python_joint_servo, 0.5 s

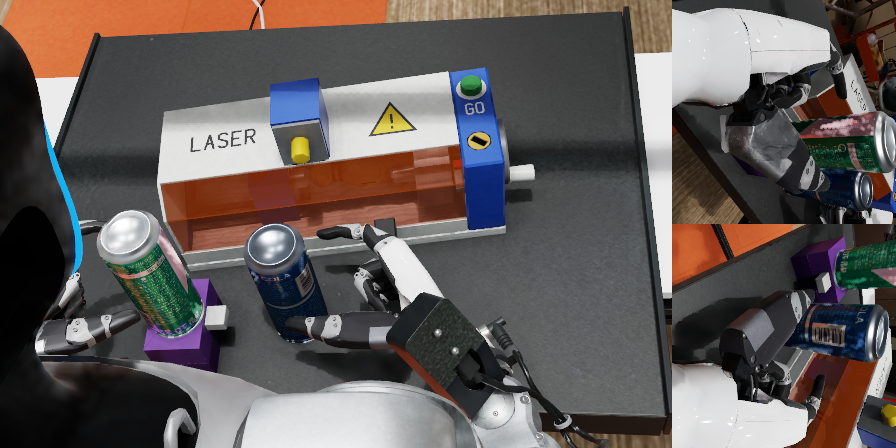R joints -10 -27 34 36 16 -40 5, 277 -26 77, 15 98 -12, 99 -15 1, 82, tips 12 54 185, 0 154 183, -11 83 117, -28 85 117, -46 87 119. L joints 20 3 25 -14 -4 -11 -43, 239 122 147, 40 -91 -9, -92 -40 -2, 82, tips 7 -51 187, -3 -152 182, -16 -83 118, -33 -83 117, -51 -87 118. Camera -117 -199 740, 55 19 -81, 11 -98 -16
right.servo_j([-0.170, -0.471, 0.602, 0.620, 0.287, -0.692, 0.095])
right.gripper.move(0.082)
right.move_thumb(0.012, 0.054, 0.185)
right.move_index(0.000, 0.154, 0.183)
right.move_middle(-0.011, 0.083, 0.117)
right.move_ring(-0.028, 0.085, 0.117)
right.move_little(-0.046, 0.087, 0.119)
left.servo_j([0.350, 0.055, 0.436, -0.250, -0.070, -0.201, -0.757])
left.gripper.move(0.082)
left.move_thumb(0.007, -0.051, 0.187)
left.move_index(-0.003, -0.152, 0.182)
left.move_middle(-0.016, -0.083, 0.118)
left.move_ring(-0.033, -0.083, 0.117)
left.move_little(-0.051, -0.087, 0.118)

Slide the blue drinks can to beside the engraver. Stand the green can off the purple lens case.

right.servo_j([-0.182, -0.429, 0.628, 0.587, 0.240, -0.631, 0.043])
right.gripper.move(0.079)
left.servo_j([0.288, 0.079, 0.394, -0.213, -0.035, -0.179, -0.771])
left.gripper.move(0.080)
left.move_index(-0.003, -0.152, 0.181)
